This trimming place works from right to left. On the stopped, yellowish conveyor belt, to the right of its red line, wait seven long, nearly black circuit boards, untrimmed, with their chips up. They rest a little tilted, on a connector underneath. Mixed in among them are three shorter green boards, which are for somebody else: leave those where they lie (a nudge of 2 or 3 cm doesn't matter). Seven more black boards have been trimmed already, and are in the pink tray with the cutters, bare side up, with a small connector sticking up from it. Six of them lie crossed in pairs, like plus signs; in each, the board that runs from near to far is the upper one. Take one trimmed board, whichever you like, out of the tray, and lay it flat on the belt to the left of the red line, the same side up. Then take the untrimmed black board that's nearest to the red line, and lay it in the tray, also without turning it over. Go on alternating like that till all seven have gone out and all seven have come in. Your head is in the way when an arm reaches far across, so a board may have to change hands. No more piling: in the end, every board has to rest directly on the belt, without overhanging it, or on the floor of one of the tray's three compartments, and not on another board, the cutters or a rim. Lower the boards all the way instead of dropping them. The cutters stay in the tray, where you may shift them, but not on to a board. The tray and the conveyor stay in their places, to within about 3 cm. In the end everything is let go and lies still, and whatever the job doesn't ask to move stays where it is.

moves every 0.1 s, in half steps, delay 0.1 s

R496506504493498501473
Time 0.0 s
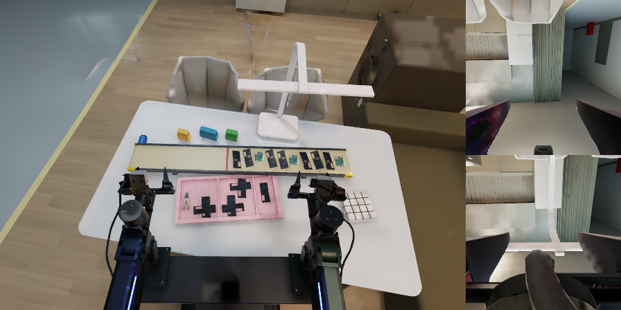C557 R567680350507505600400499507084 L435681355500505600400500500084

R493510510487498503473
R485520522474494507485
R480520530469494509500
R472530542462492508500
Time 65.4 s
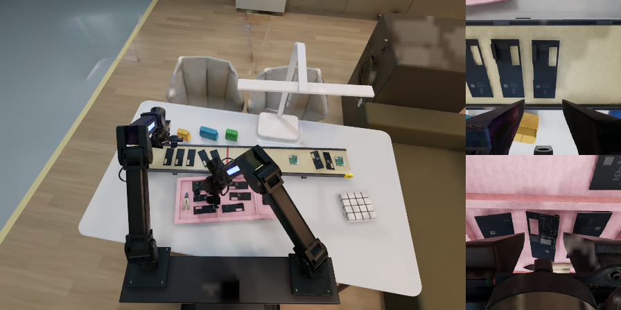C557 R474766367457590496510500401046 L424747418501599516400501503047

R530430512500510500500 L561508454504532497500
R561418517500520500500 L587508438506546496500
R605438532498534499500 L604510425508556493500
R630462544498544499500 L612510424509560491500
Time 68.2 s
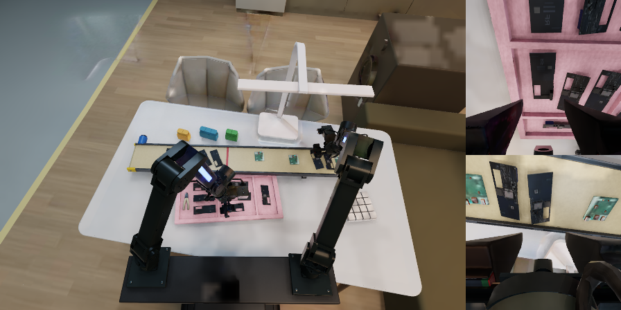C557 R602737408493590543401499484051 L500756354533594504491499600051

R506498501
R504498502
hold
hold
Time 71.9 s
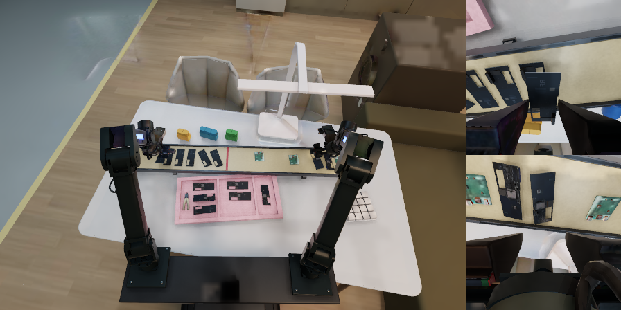C557 R603737408494590543401500486051 L417746411506594534401501515036

L467556517496482503490
L484544510499492502490
L491526509
L491518509
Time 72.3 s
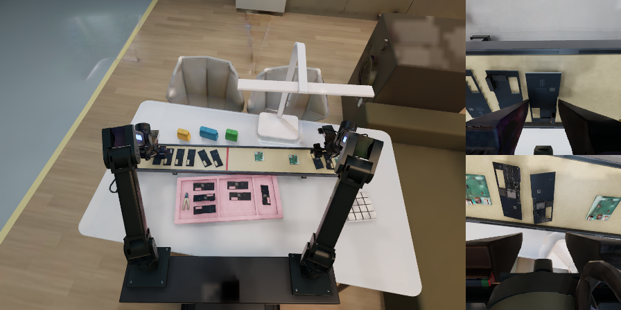C557 R603737408494590543401500486051 L412756413502595532400501504036

L492508507
L493502505
L494500504
L495502502
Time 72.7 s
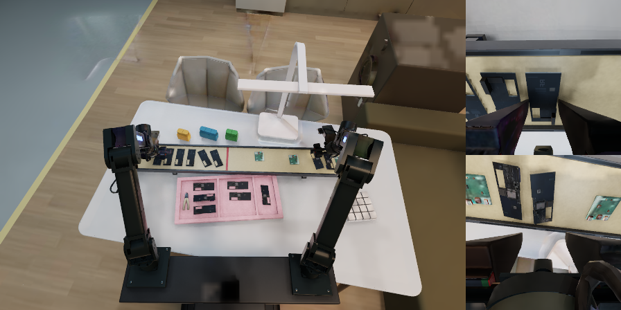C557 R603737408494590543401500486051 L411757414502594533400501504036

L493502501
L493500501
L496500500
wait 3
R502522501 L500500500500500500514
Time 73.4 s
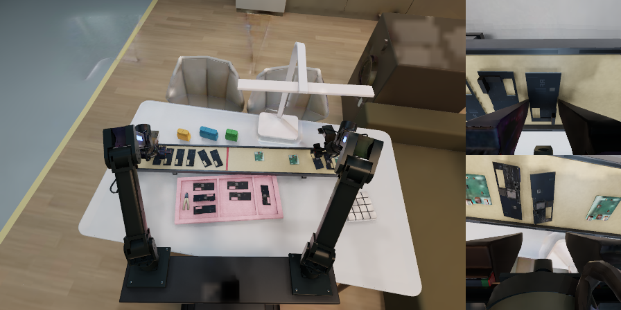C557 R603737408494590543401500486051 L411757414502594533400501503036

R502542501 L500500500500500500511
R501576498 L500500500500500500507
R500598496 L500498500
R499590493 L501476498
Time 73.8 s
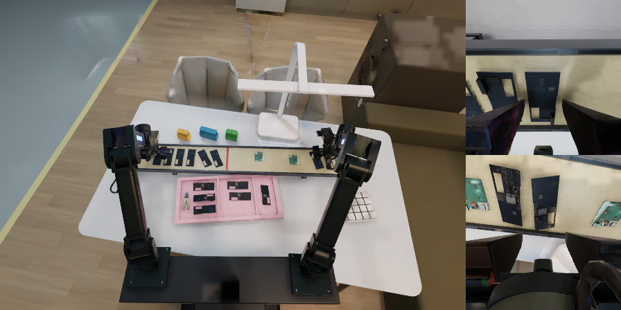C557 R603745410494590544401501486051 L411757414501594533400500503046

R497570492 L504456497500498500500
R500542496 L535448466497472496500
R498532495 L564454434495446493500
R498520495 L596482409492426489506
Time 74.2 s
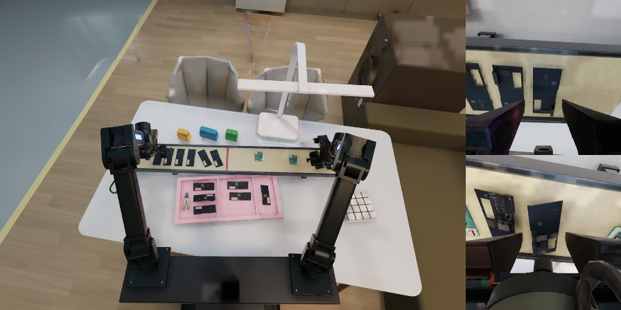C557 R603755409494590543401501486051 L412752411499595532400500497046

R498516495 L601498405495416488506
R498512495497498501470 L598506401494410490500
R498510495497498501470 L595506402494408490500
R498508495497498501482 L595506404494406490500
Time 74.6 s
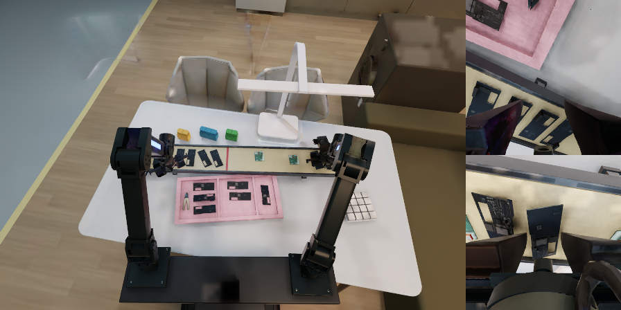C557 R603757409494590544401501486038 L435752389492597522415505447052

R497510492497498501487 L595508398494406490500
R497486492497498501487 L595510393491406491500
R497464492497498501487 L595510393490406493500
R457452470498480499490 L588508394490408493500
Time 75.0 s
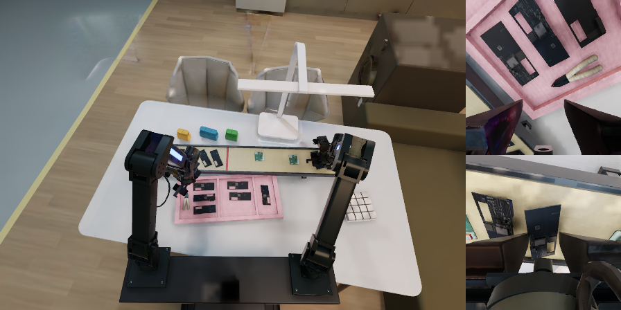C557 R603756409494590543401500485036 L455754371490599511456506410052

R418450448500462500490 L587508398490412493500
R378476431499444502490 L564504420492430494500
R367494427502436501490 L545502442495448497500
R364504423502434501490 L516500468497470501500
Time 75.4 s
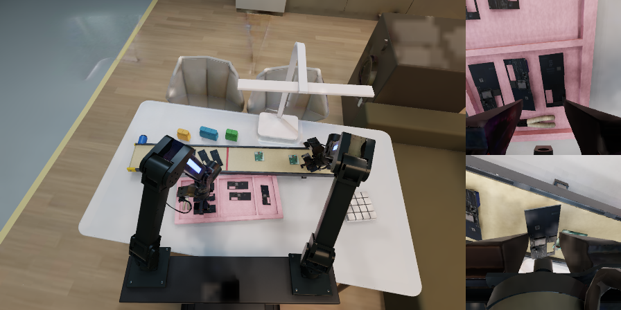C557 R588749399484591539408500462036 L471756355493600502501502400052

R366504424504434502490 L504498484497488501500
R365502426504434502490 L493498492
R366502424504434502490 L492498494
R364502423504434502490 L494498495
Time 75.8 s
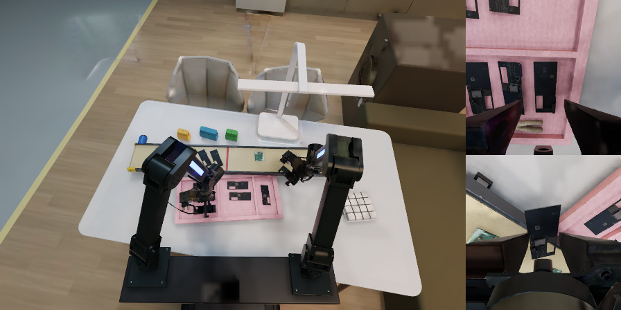C557 R563750384470591528431499428036 L473756353494600500510501400052

R366504420504434502490 L496498496
R366504420504434502490 L496498496
R367502418503436504490 L496498496
R368508419501436503490 L496498498
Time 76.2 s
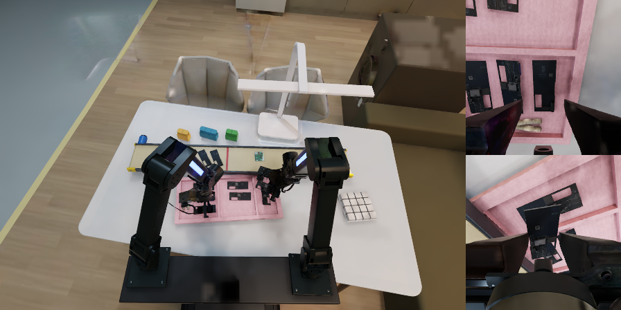C557 R538752370461591514466500406036 L473756352493600500510500401052

R369516417500438504490
R398540431498452504490
R428558447499464502490
R468554475499482502490
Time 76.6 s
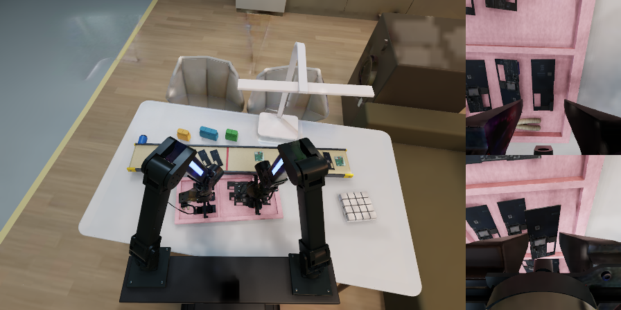C557 R516758357458591499501500400036 L473756352493600499510500401052

R486542497503492504490
R496526504
R496516500
R496506500
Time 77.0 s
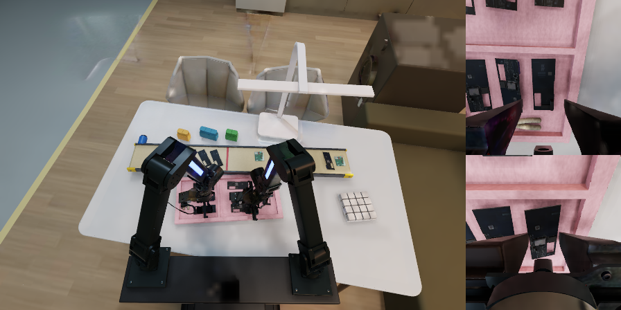C557 R513766355458591497507500400036 L472756352493600499510500400052

hold
hold
hold
hold
R499498497500500500514
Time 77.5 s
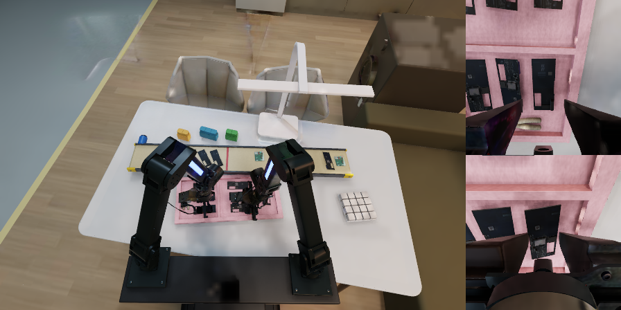C557 R513766355457590498507501400036 L472756352493600499510500400052

R499498497500500500512
R499496497498500499508
R499496497
R501476498
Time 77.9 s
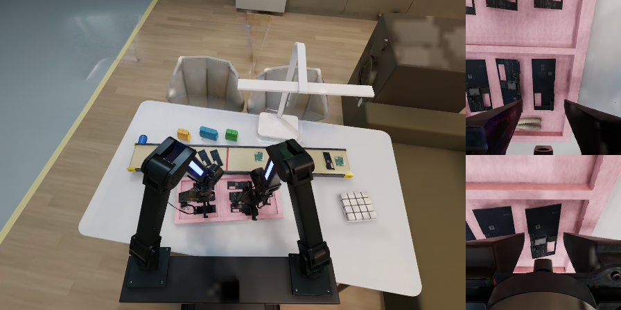C557 R513766355457590498507501400046 L472756352493600500510500400052

R502454501
R542440519503518504500 L500522500
R583438530502534505500 L501546503
R620450551502550505500 L501560503
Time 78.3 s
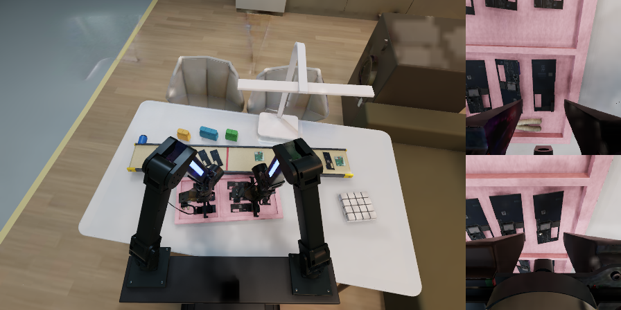C557 R517757358456590502501503400046 L472758352493600499510500400052

R627460559504556506500 L503558504
R632470559504558509500 L503542504
R631472561506558510500 L501530503
R632470563508558511500 L502516501
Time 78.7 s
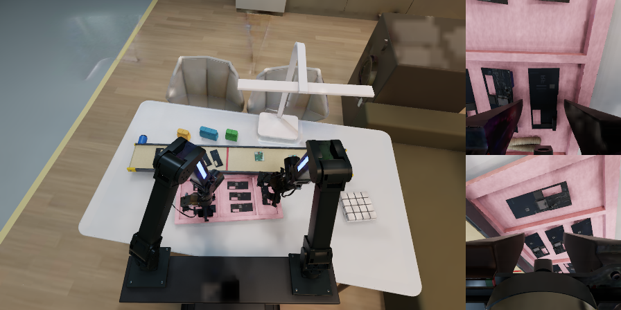C557 R542750369456588521465505406046 L472767352492600499510500400052

R631468565508558511500 L500512500
R632466572508560511500 L500508500500500500470
R633464575508560511500 L500508500500500500470
R634466571508560511500 L500506496500500500481
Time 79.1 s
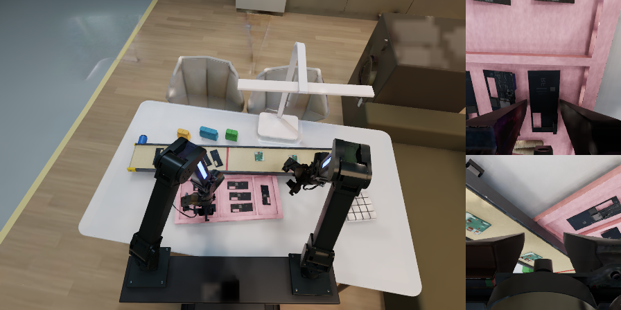C557 R568745381464584541433507426046 L473768353493600500510501400038

R634468567508560511500 L500506496500500500486
R633468566508560511500 L500486496500500500486
R635466569508560511500 L500464496500500500486
R633468569508558511500 L484428510500512500490
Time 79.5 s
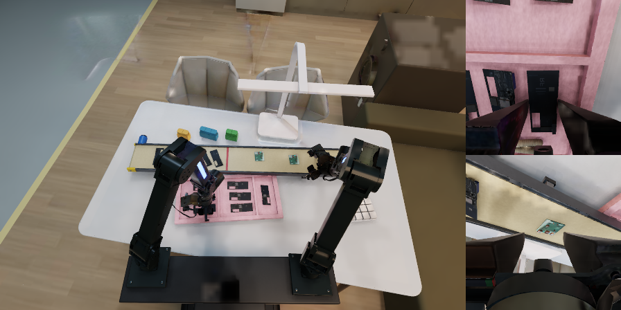C557 R593739393477579556410505457046 L473766353493600500510501400036

R630472562506558510500 L465404525499522502490
R598482544503546508500 L425422552496546503490
R572488531502534505500 L399452573496566503490
R537496516501518503500 L384478585498578504490
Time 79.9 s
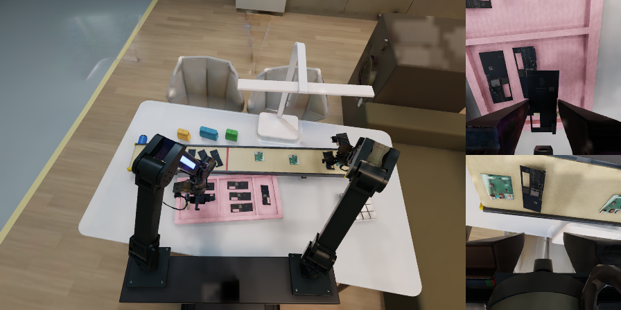C557 R613734403492576565401501486046 L464751361493600502493502400036

R519498507500510500500 L388484592499586502490
R510498503 L390488595499588502490
R509498504 L389492592499588502490
R509498504 L393492590498588499490
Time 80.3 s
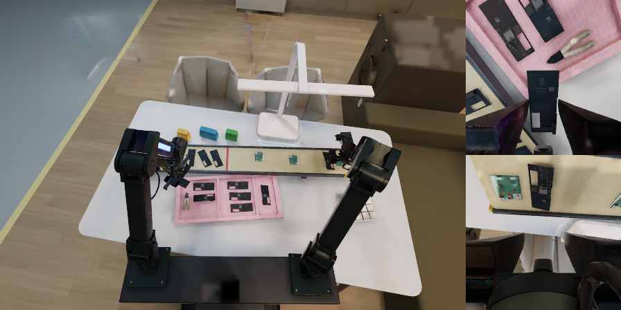C557 R616734404494576565400500491046 L441748379493600505448501415036

R507498504 L396492591498588499490
R505500503 L396492593498586499490
R504500502 L396494591498586499490
R504498502 L396500591498586499490
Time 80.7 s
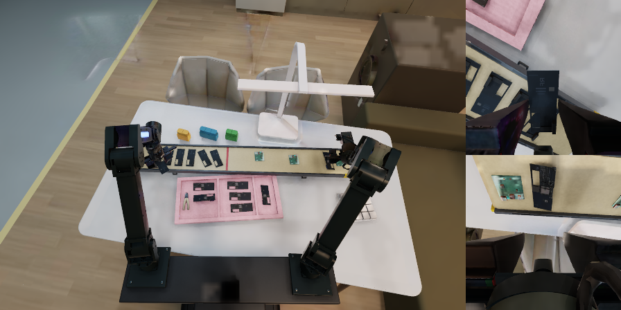C557 R617734404495576565400500492046 L419745397495600508413500451036

R503498504 L399506591498586499490
L426534568497570496490
L452556548497552496490
L485562522498530495490
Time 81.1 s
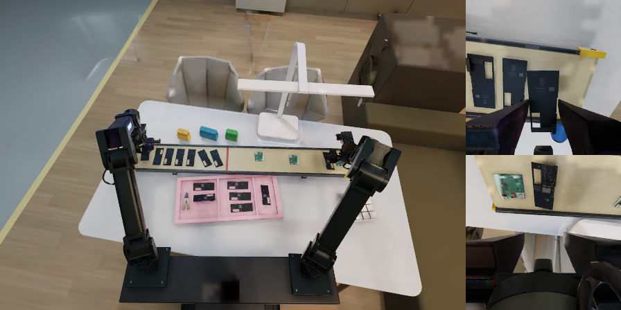C557 R617734404496576565400501492046 L398747412497600509400497493036

L504554509501514494490
L508534511504504496490
L506526514506502496490
L507518513
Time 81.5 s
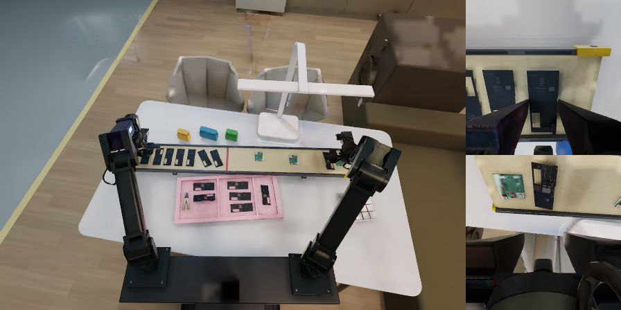C557 R617734404496576565400501492046 L397755412498600506400498502036

L508512511
L507508508
L506508510
L507508508
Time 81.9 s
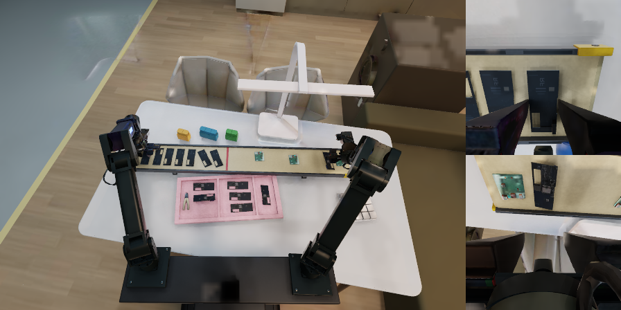C557 R617734404496576565400501492046 L397756413498600506400498502036

L508506511
L505506507
L504504504
L503502504
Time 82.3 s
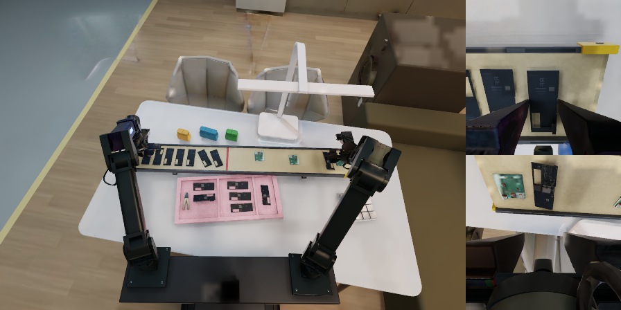C557 R617734404496576565400501492046 L397757413500600508400500503036

hold
hold
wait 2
R500522500 L500500500500500500514
R500546500 L500500500498500499511
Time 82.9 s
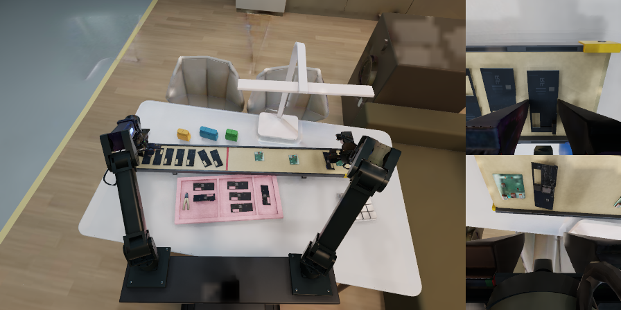C557 R617734405496576565400501492046 L398757414500600508400500503037

R499582497 L500498500498500499508
R499602497 L500498496
R499590497 L501478494
R500564500 L500456496
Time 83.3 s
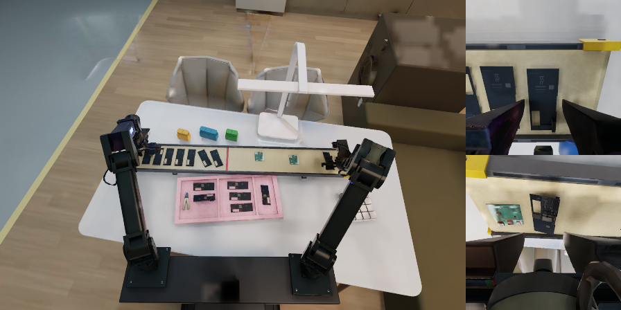C557 R617750404495577564400500493046 L398757414500600508400500503047

R503530508 L501436458515500501533
R502520505 L502428420533498501533
R499512502 L496440404547498501521
R497508501 L492456409555498503500
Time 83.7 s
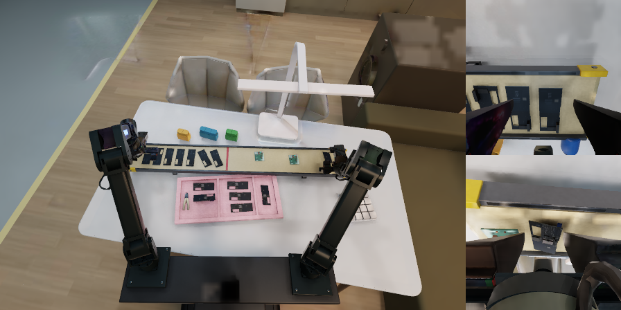C557 R617757404496576565400501493046 L400748400502599516400501502078

R496508498497500501475 L494472430546500503500
R496508496497500501475 L496476458537502503500
R496508494497500501486 L495478493525502504500
R497508492497500501487 L495484506513502502500
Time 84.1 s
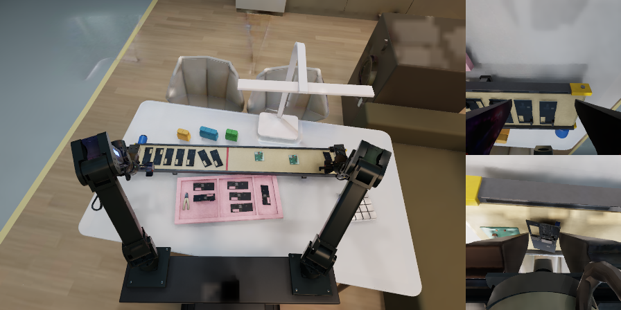C557 R617757405496575566400501492036 L400744385501593538400501501080

R495484493497500501487 L496488512505502503500
R495462493 L498492508
R451450478497484501490 L496492507
R407448467500470500490 L496492507
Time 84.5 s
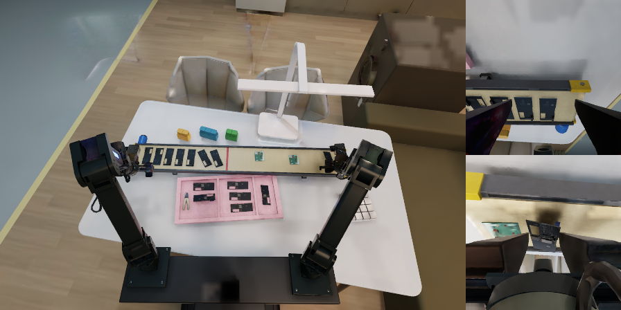C557 R616753404496576565400501492036 L400744386501592540400501502080

R362474454499456502490 L497492505
R348492451502450501490 L498496504
R347500448502448501490
R350498452504448500490
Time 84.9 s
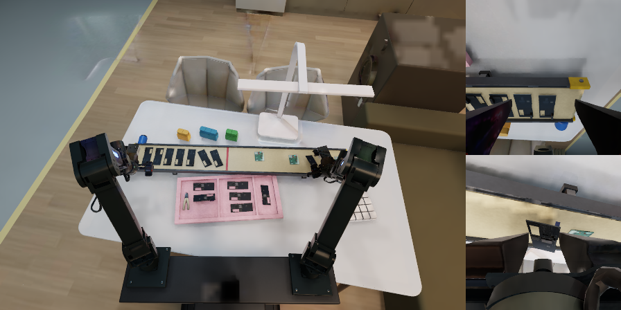C557 R593749395479577560405500468036 L399743386501591541400500502080

R351496453504448500490
R351498450504448500490
R349498449504450502490
R350498448505450503490
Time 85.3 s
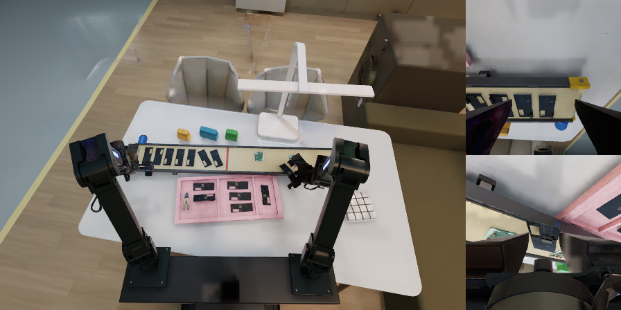C557 R565750386462577550420500440036 L399743386501591541400500502080

R350496448505450503490
R350496446504450502490
R350496446503450504490
R351498444501452503490
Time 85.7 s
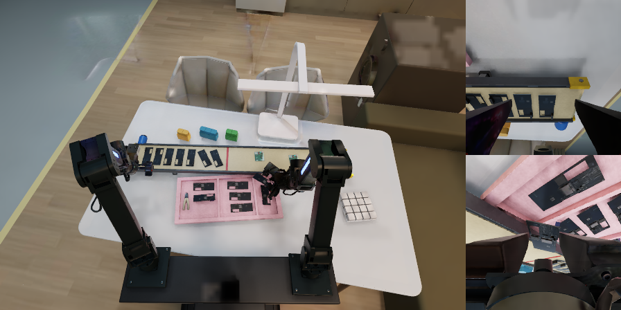C557 R537751376448577537443500418036 L399743386501591541400500502080

R352500442501452503490
R353502440501452503490
R357502447502452501490
R358502445502452501490
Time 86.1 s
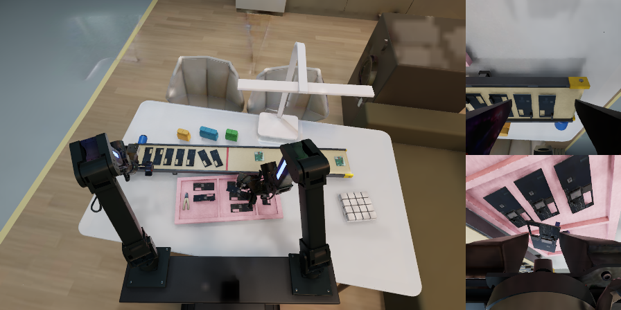C557 R509752366438576519471500404036 L399743386501591541400500502080

R359506443500454500490
R359512441500454500490
R390536452498462499490
R420556463498472499490
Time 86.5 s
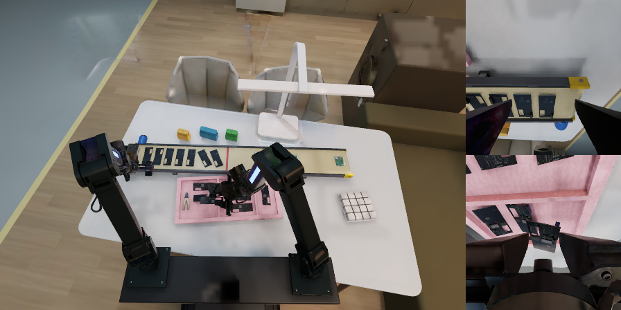C557 R481754356435576501501501400036 L399743386501591541400500502080

R465556480497486501490
R487544491499494502490
R495524502
R495514502
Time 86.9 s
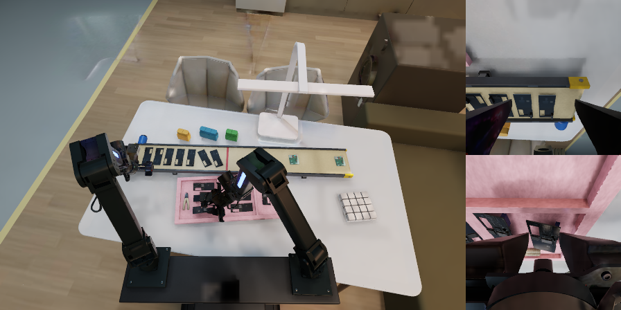C557 R475765353437577494509500400036 L399743386501591541400500502080

R495504502
hold
hold
hold
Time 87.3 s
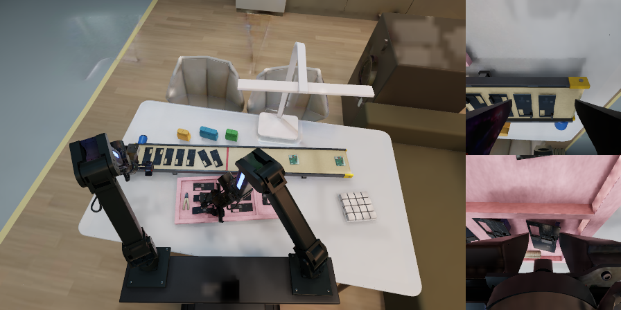C557 R474766353435576494509501400036 L399743386501591541400500502080

R500498500500498500514
R500498500500498500511
R501498498500498500508
R501496498
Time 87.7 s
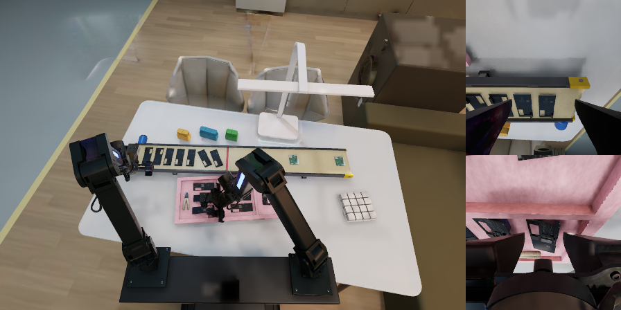C557 R474766353436576494510501400046 L399743386501591541400500502080

R500474500
R503452499
R540432513498516495534
R581426525495528487534
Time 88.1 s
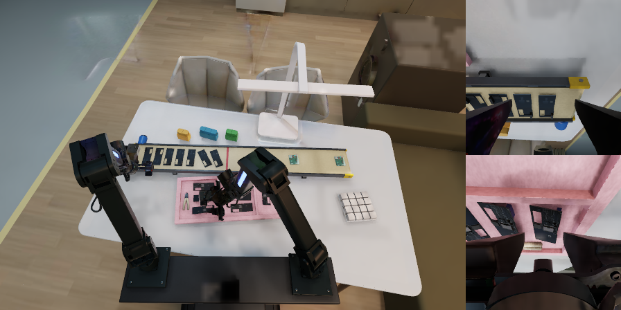C557 R474762354435576495510501401046 L399743386501591541400500502080

R618436541494542477521
R634448549494550472500
R638458542492550471500
R632462539493548474500
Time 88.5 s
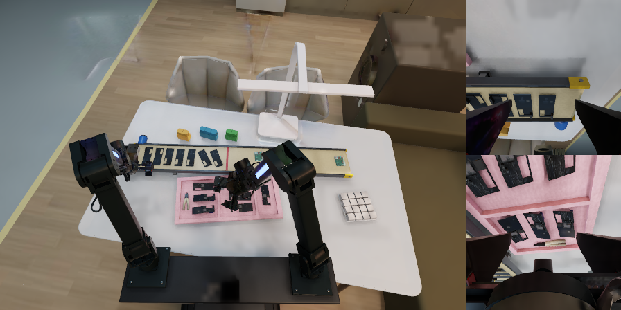C557 R496747362446584509484500401079 L399743386501591541400500502080

R602472528495536479500
R574482517495526484500
R537492503496514491500
R516498499497506496500
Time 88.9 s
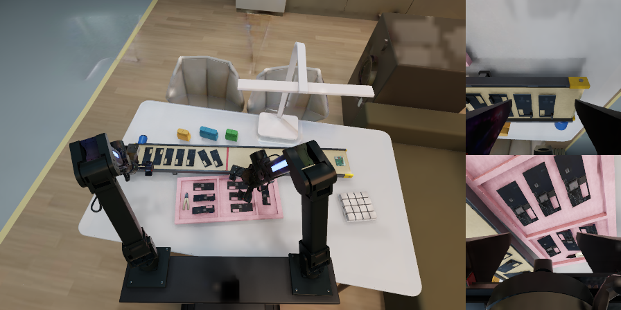C557 R513742368459590517463501407079 L399743386501591541400500502080

R503500495
R503500495
R502500496
hold
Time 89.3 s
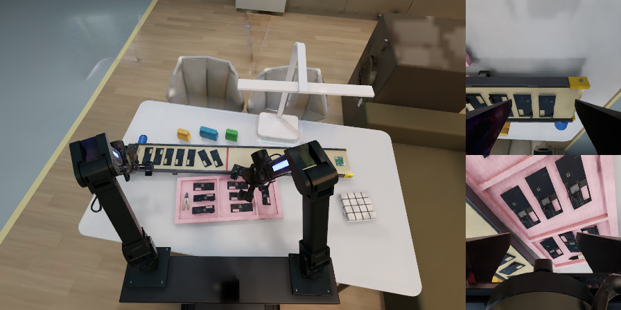C557 R514742368460590517462501407079 L399743386501591541400500502080

hold
hold
hold
hold
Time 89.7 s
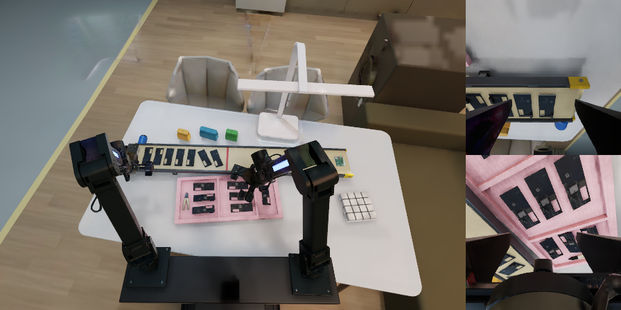C557 R514742368460590517462501408079 L399743386501591541400500502080

hold
hold
hold
hold
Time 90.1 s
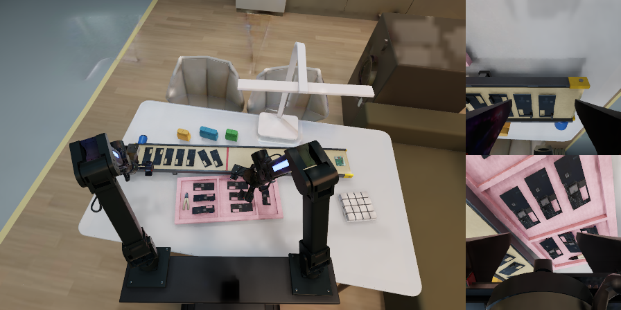C557 R514742368460590517462500408079 L399743386501591541400500502080

done
